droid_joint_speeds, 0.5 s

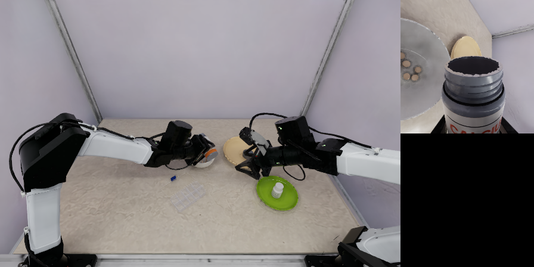R joints 38 71 44 -12 -17 -14, 262 -140 182, 41 70 -59, -86 51 0, 74. L joints -49 113 70 13 0 -73, 361 -27 135, 55 -67 -49, 7 -54 84, 50. Camera -175 0 653, 77 0 -63, 0 -100 0

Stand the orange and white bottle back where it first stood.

[0.00, 0.00, 0.00, 0.00, 0.00, 0.00, 0.18, 0.00, 0.04, -0.08, 0.15, -0.02, 0.12, 0.56]
